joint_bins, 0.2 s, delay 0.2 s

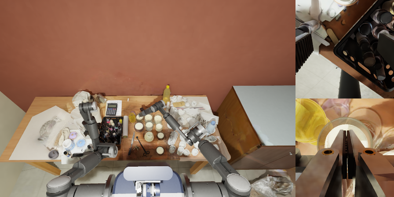R joints -32 101 49 -45 33 68 7, 667 64 92, 37 34 -86, 51 -85 -12, 1. L joints -130 -106 88 -103 23 146 -31, 450 410 172, -7 0 -100, 65 -76 -5, 74. Camera -68 1 1277, 62 -1 -79, -2 -100 0

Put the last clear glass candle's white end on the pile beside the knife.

130 127 128 124 128 133 130 0 128 128 128 128 128 128 128 251
